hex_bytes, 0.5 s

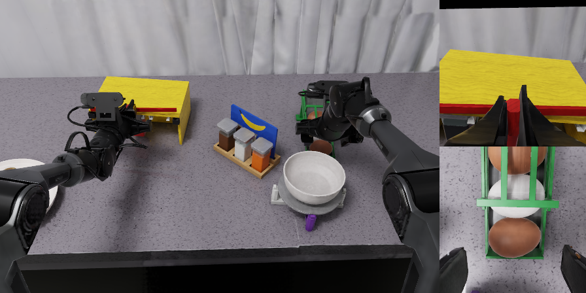R 244 647 701, 2 90 44, 100 0 -3, 78. L -209 601 753, 12 19 97, 99 -8 -11, 15. Camera 726, 0 69 72, 100 0 0

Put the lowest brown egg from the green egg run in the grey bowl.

80080080080080080038E7827FC821800800800FFF
